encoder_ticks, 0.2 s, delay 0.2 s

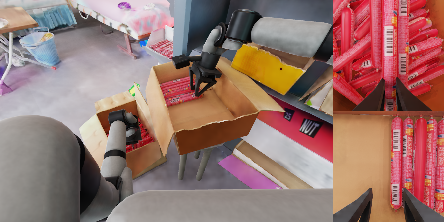R joints -67 37 -60 -98 6 34 -80, 507 -45 505, -15 26 -95, 97 24 -9, 39. L joints -1 0 7 -86 12 74 9, 512 221 183, 23 -2 -97, 17 -98 6, 13. Torso joints 127. Base. Camera 64 58 864, 69 0 -72, -1 -100 0
1286,2466,1370,938,2116,2430,1139,39,2031,2053,2131,1072,2190,2890,2149,13,127,0,0,2048

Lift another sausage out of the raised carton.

1277,2466,1358,946,2129,2423,1147,40,2008,2012,2157,1127,2093,2875,2091,7,127,0,0,2048
